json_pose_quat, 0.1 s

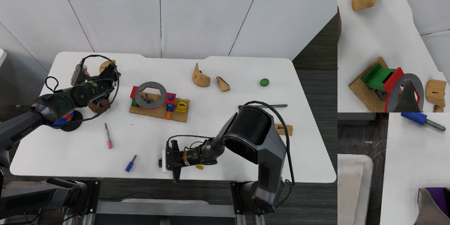R 114 17 23, -2 71 -71, 100 3 1, 19. L 385 203 229, 73 -21 -65, 48 -51 71, 56. Camera -12 3 765, 44 -2 -90, 0 -100 2
{"right": {"position": [0.114, 0.017, 0.023], "rotation": [0.273, -0.642, -0.665, -0.268], "gripper": 0.019}, "left": {"position": [0.385, 0.203, 0.229], "rotation": [0.283, 0.813, 0.404, 0.309], "gripper": 0.056}}

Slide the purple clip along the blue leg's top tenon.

{"right": {"position": [0.117, 0.016, 0.055], "rotation": [0.267, -0.648, -0.661, -0.267], "gripper": 0.000}}
